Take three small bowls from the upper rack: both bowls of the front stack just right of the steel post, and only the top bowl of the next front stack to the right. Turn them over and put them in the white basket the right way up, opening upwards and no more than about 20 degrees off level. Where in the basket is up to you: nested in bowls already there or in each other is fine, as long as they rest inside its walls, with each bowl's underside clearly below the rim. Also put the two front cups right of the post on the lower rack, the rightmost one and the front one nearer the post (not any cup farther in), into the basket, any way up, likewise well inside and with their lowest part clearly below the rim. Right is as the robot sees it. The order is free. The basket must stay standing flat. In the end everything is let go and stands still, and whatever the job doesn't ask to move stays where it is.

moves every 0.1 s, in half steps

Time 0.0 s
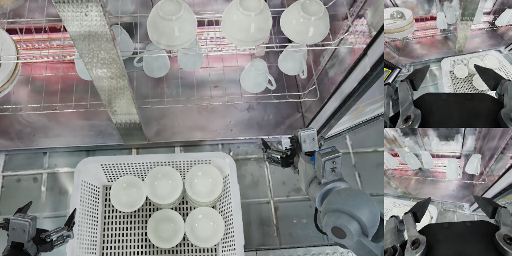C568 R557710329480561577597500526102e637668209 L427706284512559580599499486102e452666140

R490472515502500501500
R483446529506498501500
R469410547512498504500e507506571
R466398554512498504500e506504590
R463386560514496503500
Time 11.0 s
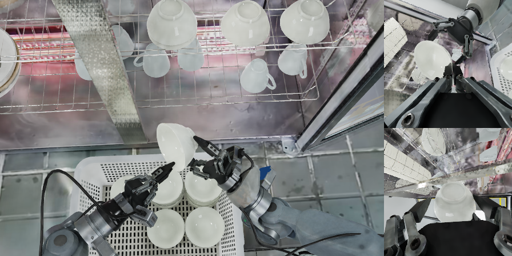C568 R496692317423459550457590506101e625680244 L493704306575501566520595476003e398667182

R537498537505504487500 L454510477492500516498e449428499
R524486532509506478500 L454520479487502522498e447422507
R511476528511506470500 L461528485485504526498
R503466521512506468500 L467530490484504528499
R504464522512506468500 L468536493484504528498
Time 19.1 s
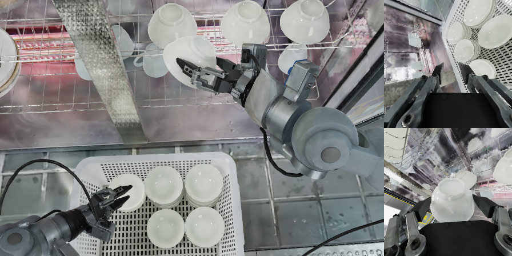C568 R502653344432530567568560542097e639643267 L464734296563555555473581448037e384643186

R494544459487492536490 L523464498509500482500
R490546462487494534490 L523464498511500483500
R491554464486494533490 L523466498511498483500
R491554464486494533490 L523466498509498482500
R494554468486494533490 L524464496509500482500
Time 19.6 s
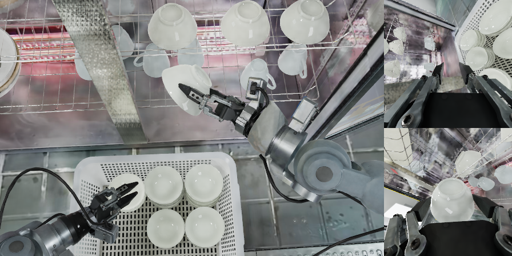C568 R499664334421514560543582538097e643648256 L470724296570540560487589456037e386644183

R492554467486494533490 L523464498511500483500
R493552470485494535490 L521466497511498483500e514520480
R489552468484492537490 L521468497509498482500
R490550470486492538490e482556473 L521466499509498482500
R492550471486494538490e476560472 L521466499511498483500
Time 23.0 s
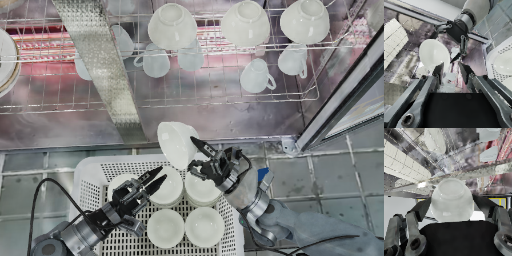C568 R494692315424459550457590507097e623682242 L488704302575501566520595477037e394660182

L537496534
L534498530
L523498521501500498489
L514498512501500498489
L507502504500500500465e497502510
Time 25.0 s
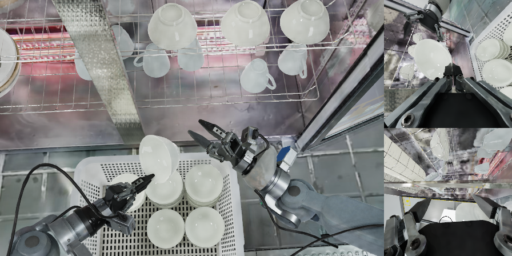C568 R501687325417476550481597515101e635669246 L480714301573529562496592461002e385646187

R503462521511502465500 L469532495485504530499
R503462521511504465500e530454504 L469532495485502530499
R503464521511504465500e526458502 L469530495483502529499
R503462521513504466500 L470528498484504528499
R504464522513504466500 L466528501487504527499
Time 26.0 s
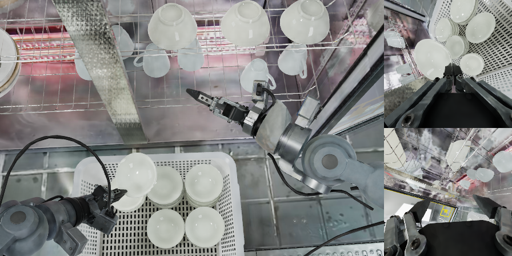C568 R502670336418519554541585532101e644649253 L460735296548577542453563438002e381638195

R505462525513504464500 L460532500491500518499
R504462524513504466500 L459532502491500518499
R504464524513504466500 L460532500489500517499e510534503
R503464526513504466500 L462532499489502517499
R501468530511504465500 L463534502492502516499
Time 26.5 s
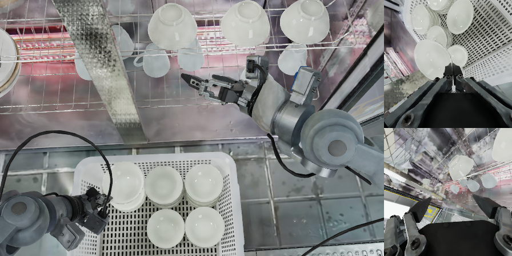C568 R503662342429538560566565538101e640646263 L448745293534588532443547433002e382645196

R500470531511504465500e461508561 L465538503492500516499
R498474535513504466500e454508564 L473544500493500514499
R498478539513506466500 L480546504494500513499
R494486544511506465500 L491552504496500507499
R491492545511504465500 L500554509498500504499
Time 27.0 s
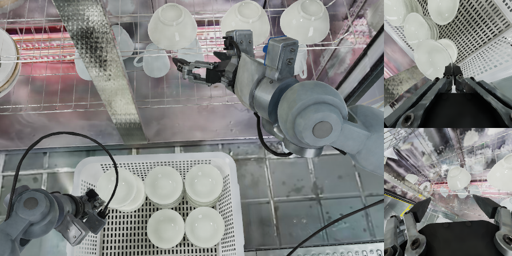C568 R501656350444551566583537541101e628646280 L442758293524594526437535431002e386655198

R490498546511504465500 L506556510
R492502547510506467500 L508552511499500502499
R495504533506504479500 L507532508
R497506528505504482500 L507524508
R501508530505506482500e476458530 L508524511
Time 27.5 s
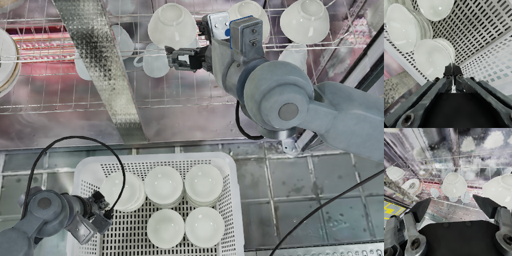C568 R498656357457556571590516541101e616642292 L443768294522594525436533430002e390663200

R495506527505504482500e478448531 L509526509
R503506526504504484500 L509520509
R502506519504504488500 L506512510
R503508517503504490500 L507508508
R502508514502502492500e496458512 L507508508
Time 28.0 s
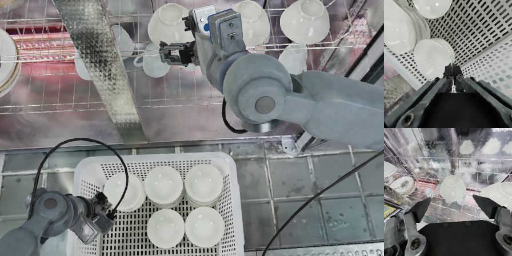C568 R496656361464558573591506541101e612635297 L443773294522594525437533430002e392666200

R504506515502502492500e498448513 L507508508e512518499
R509502518503504490500 L509508509e513518500
R507506517502504492500 L507508508
R504506511501502494500 L504506506
R507506508e501472503 L505500507
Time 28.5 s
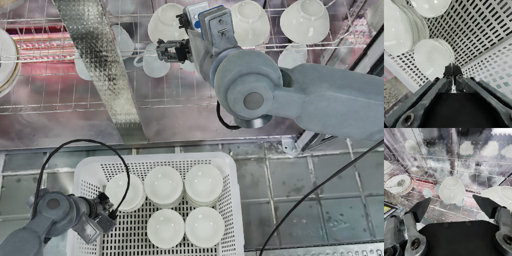C568 R496656363467559574591501541101e610628299 L444775295522594525437533430002e394668200

R508504506e504474502 L505498507
R510502507 L506496505
R510506507 L506496505
R510504507 L506496505
R509504504 L504496504
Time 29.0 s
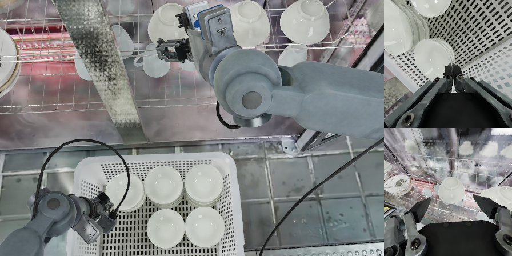C568 R496656364467559574592500540101e610626299 L444776295522594525437534430002e394669200

R505502503 L504496504
L503498504
hold
hold
hold
R494514517 L499498502500500500525
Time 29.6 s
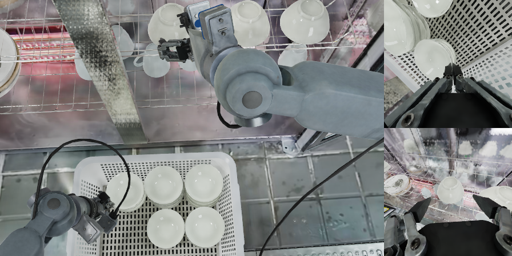C568 R497657365468559575592499540101e610626299 L444775295523594525437534430004e394669200

R486528533 L499498502500500500525
R482540540 L500500500500500500519
R482540540 L500500496497500501505
R482538540e479500510 L500492496
R482538540e479498512 L499482497
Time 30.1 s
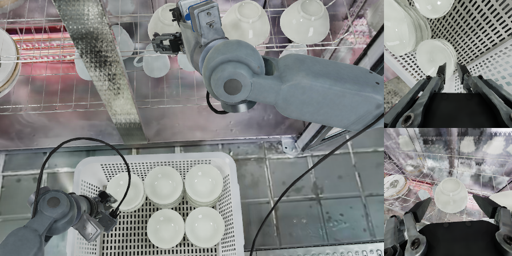C568 R492665374468559574592500540101e606628301 L445774295523594525437534430025e394668200

R486532538 L495472497
R487530534 L491466496
R489524521 L494464495
R494518513 L496464496503500499500
R495506506500500500460 L497462496504500497513
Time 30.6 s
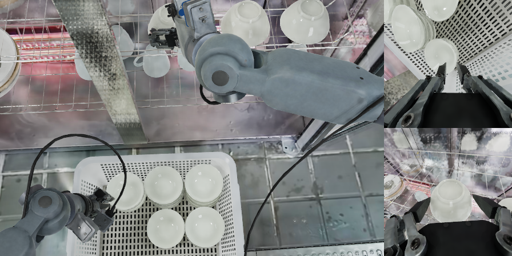C568 R490670380468559575592499539098e603628303 L444765295523594526437535431027e391663199

R496504500500500500460 L501464494503500495513
R497484496500500500460e501478503 L511458496505498489509
R499464493500500500460e503468504 L515456496509498487500
R500438491500498500460 L517460497510500485500
R502422492 L518466496510500485500
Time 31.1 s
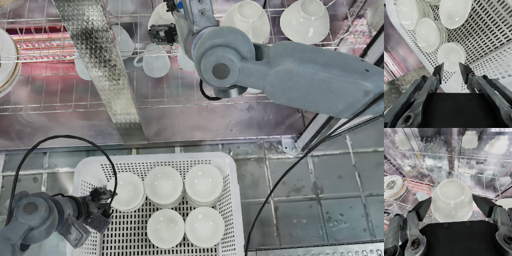C568 R491664379469560573592500539096e603624303 L448755295534588533443547433037e387655195

R510422476501500507490 L518470496509498487500
R516434459501498512490 L518474496506498487500
R514456460500496509490 L511482496504500491500
R513466457498496513490 L511478496505500489500
R514472449495496518490 L518472496507498486500
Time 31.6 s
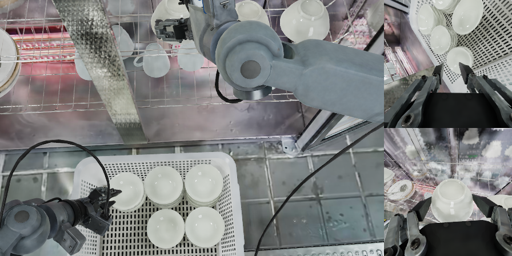C568 R495652370463559572591508540096e612621299 L453748295543581540450559436037e384648192

R520476443493496523490 L520470496510500485500e496478482
R516482441492494525490 L520470496510500485500e498480481
R518484442492494525490 L518470496508498484500
R518486442492494525490 L519470494508498484500
R516490441492492529490 L521470495510500485500
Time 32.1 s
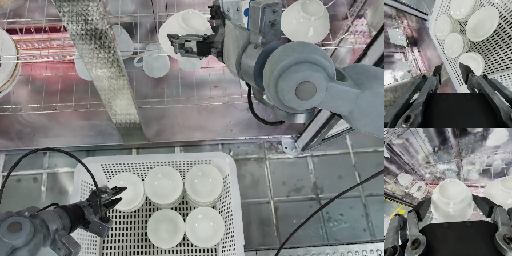C568 R500649357447554566585531542096e627624287 L459739296554569548461571442037e383643189

R515496438491492531490 L521470495508500484500
R512512441487494534490 L520470496508500484500
R505518442487492536490 L520470496510498485500
R502532447487492536490 L520472496510498485500
R498538454488494537490 L521472495508500484500
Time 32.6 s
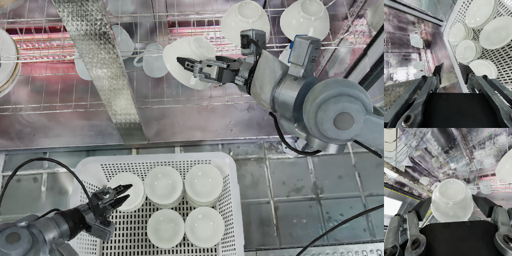C568 R502653344428541557568560542096e640630270 L465731296563555555473582449037e383640187

R494546459487494534490 L520470496509500482500
R491552460486492533490 L519472498509498482500
R492552462486492533490 L517476497508498484500
R496554469486494533490 L519474498510498485500
R496554469486494533490e503538472 L518472500510498485500
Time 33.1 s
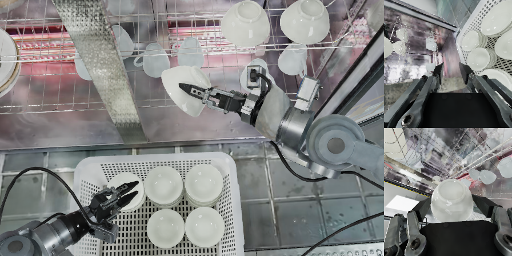C568 R499665334415522547543582538096e645636261 L470722296570539560487589457037e385642183

R494554468486494533490e498544477 L519472498508498484500
R493552470487494536490 L516472499508498484500
R491548469486494538490 L519472498510498485500e517526479
R493554470484494537490 L519474498510498485500e519528480
R494550472484494537490 L519472498509498482500
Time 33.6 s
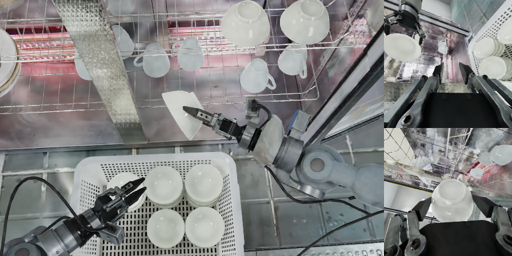C568 R497676326409499541511595528096e642648258 L476713296574522564502594466037e389648179

R495548475486494538490 L519474498508500484500
R495548475487494536490 L521474499508500484500
R495548475485492535490 L520472501511498483500
R494540477486494533490 L518476500510498485500
R497528487491496522490e473548491 L512488499504498491500e498504508
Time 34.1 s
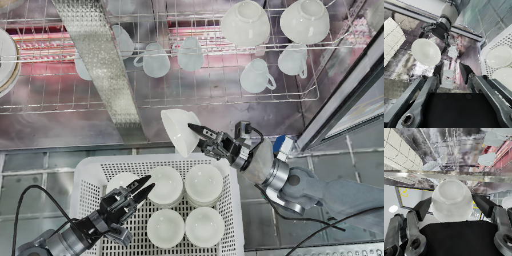C568 R495686320410475537480597517096e635662258 L481705296575505566516595474037e393654176

R497522487493496519490e476542490 L506494501503500495500e491496513
R499514493494498521490 L505496498
R496516489493498519490 L505498498502500496500
R498514490495498515490 L504498497
R499508493497498510490 L503500499e494496508
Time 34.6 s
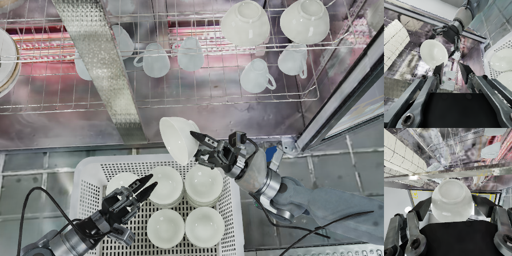C568 R495690317414465537466593511096e629670256 L482704296575502566519595476037e392654178

R498506495496498509490 Le489492512
R498506495496498512490
R497508492495498513490
R497510492496498512490
R499506493496498509490
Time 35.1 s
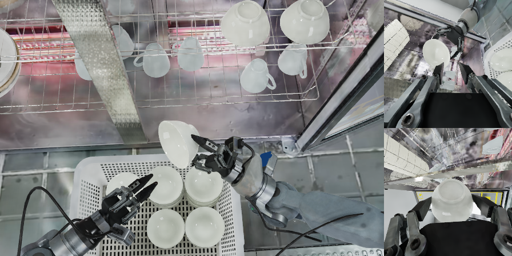C568 R495692316417458537458591507095e625674256 L482704296575502566519595476037e391653179

R497502496
R499498497 Le493494510
R499494497 Le494494508
R499494497
R499494497
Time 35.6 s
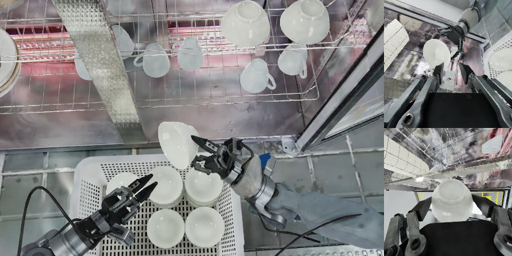C568 R495693316417458537457590507095e625675256 L482704296575502566519595476037e390653180

R499496497
R498496499
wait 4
L517500515501500498500
L534498530
L542498537502500496500
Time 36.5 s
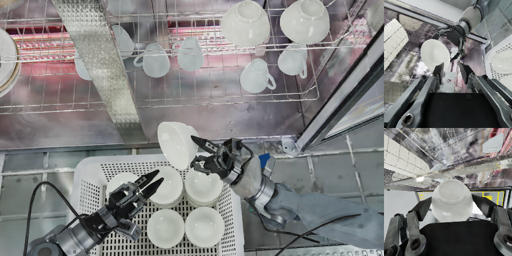C568 R494692315417458537457590506095e625675256 L487704300575501566520595476037e393658181

L541496539
L537500534
L531500531
L521502522501500498489
L512502513501500498489
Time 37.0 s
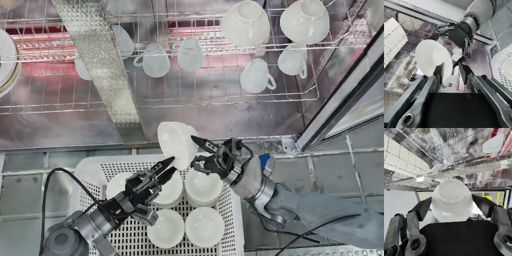C568 R494692315417457537457590506095e625675256 L494703307575499566521595477032e398668184

L503504504500500500466
L502504501499500502471
L500504500499500502483
hold
hold
hold
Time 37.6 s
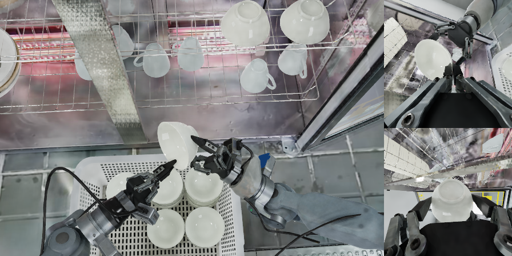C568 R494692316417458537457590506095e625675256 L495703307575499566521595477003e398668184

R503500499502500501514
R503500499502500501507
R513502509500500500506 L491500496
R525506517 L483500489499500502498
R544512533503506490472 L467504481494500508499e465448498
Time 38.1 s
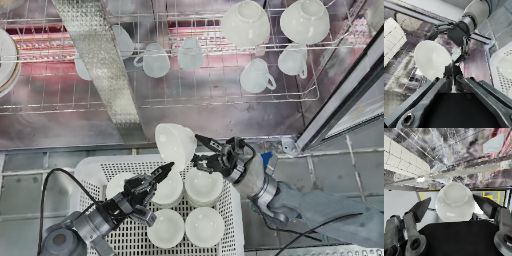C568 R497692317417457536457590506098e626673255 L492704306575502566519595476003e396665184

R554518540503510481471 L458506477491500513499e453428499
R553518538503516472478 L459512479490502520499
R546514530504520466494 L464520482486504524499
R543512526503520463500 L465528489484504528499
R542510523502518465500 L468528493484504528499
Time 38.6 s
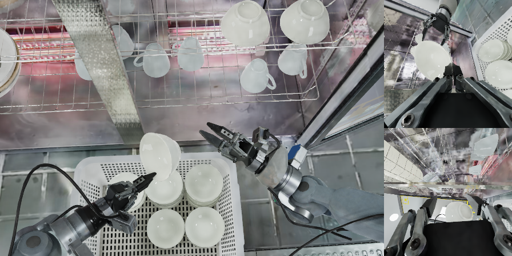C568 R509696326415479549484598514073e637662252 L481712301573527563498593463002e386647187

R542510523502520465500e540452473 L470530494484502528499
R541510525504520466500e536456473 L470530494483502529499
R542510523504520466500 L471528492484504528499
R544512524503520463500 L470526494485504526499
R544510524503520463500 L466526496485504526499
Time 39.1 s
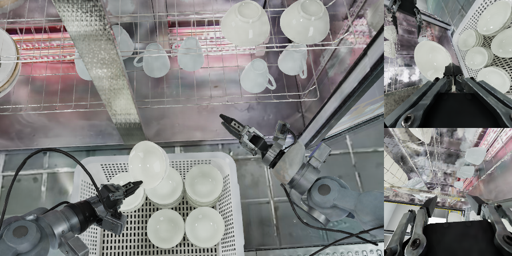C568 R520700333423504563518597516073e645650247 L472722298564555554474581448002e381636192

R543508526504520466500 L468526497487504525499
R543510526502520465500 L467526499487502525499
R544510524502520465500 L466528496487502522499
R542508523504518466500 L466526496487502521499
R542512523502520465500 L463526497489502521499
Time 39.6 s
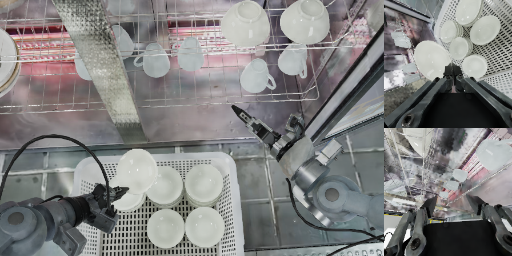C568 R531702340440523576550586513073e648644247 L462731296550575544456566439002e380635195

R546514525503520463500 L462528499490502520499
R544512524503520463500 L461528498489502517499
R546512525502520465500e495514502 L461528498489502517499
R543512526501520467500e492524503 L461528498491502518499
R544512524502522465500 L463530497492502516499
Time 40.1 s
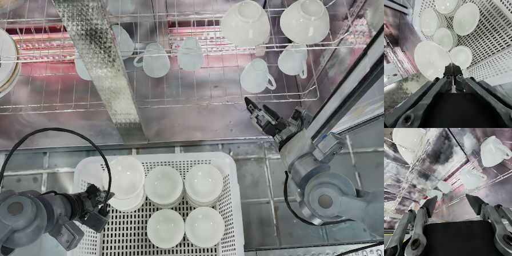C568 R542704347465537586576565503073e647645249 L451739294537586535444550434002e381640196

R544514524504520466500 L464532495490502515499
R541512525503520468500 L466536496491500513499
R546516525502520465500 L470538501493500514499
R545514527502520465500 L478546500492502512499e519554503
R546516528502522465500e468546524 L487546503494502508499
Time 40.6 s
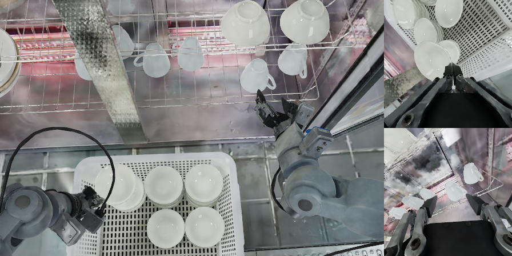C568 R553706354493541591592539490073e641652255 L443749293525593527438537431002e384650198

R547516531503522463500e463548524 L495550506497500505499
R550518534502522465500 L501552507
R554518545502522465500 L509554504497500501499
R556518553502520465500 L508552506
R539514538501514476500 L507530508
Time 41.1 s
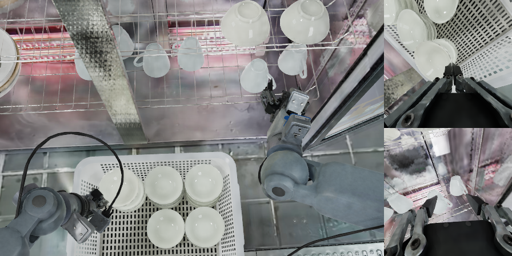C568 R564709364519537591596512475073e632662263 L443762294522594525437534430002e389660199

R535512542502510483500e479524507 L504526506
R531510549501508485500e479524505 L504526509
R539512551500510487500 L509530504
R530508538500508491500 L506520505
R522504531501504494500 L506512505
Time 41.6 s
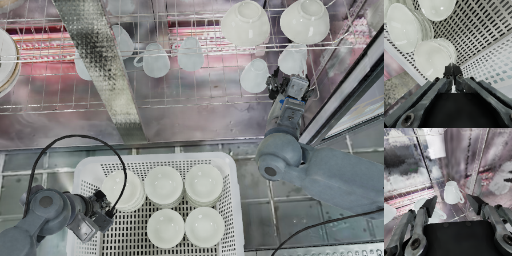C568 R569710374528533590595502470073e627665265 L443768294522594525437533430002e391664200

R517504529 L506508505
R516506526e491514496 L506508505
R514504521499504497500e489518495 L504506504
R513508513 L504504504
R512506513 L505502503
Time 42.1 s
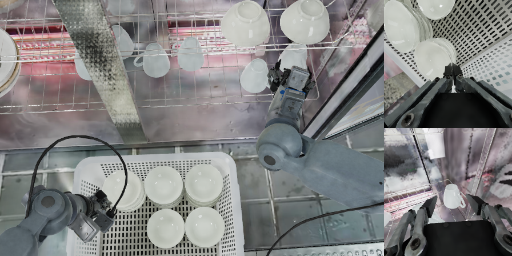C568 R571710379529533590595501469073e626667266 L444770295522594525437533430002e392666200

R512506513 L507502504
R512502513 L504502504
R512504513 L504504504
R511504510500502496500e494512495 L504502504
R508504506e494512495 L505500503
